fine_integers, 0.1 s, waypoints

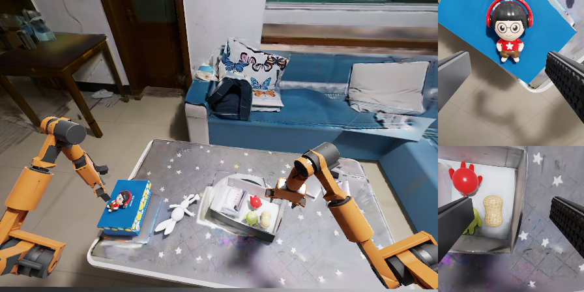R 468 -227 159, 25 -8 -97, -30 -95 0, 71. L 487 440 204, 2 -2 -100, -82 -58 0, 71. Base. Camera 58 1 879, 71 1 -71, 1 -100 -1
46810,-22747,15902,30397,-4629,4045,7111,48729,44047,20424,27767,-14384,394,7122,0,0,0

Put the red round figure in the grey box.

done
